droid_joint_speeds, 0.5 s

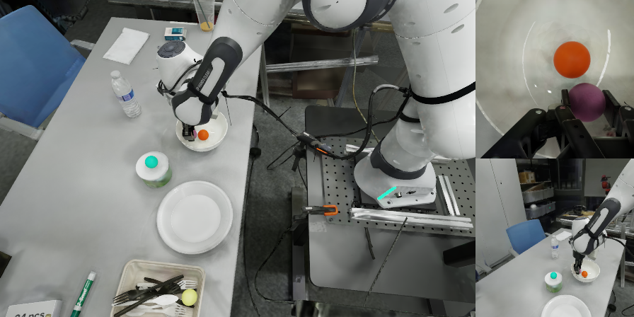R joints -12 40 -1 -113 2 153 -22, 589 -138 1, 0 1 -100, -14 99 1, 38. Camera 378 403 776, 5 -51 -86, -100 -9 0

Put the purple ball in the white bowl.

[0.00, 0.00, 0.00, 0.01, 0.00, -0.02, -0.01, 0.94]
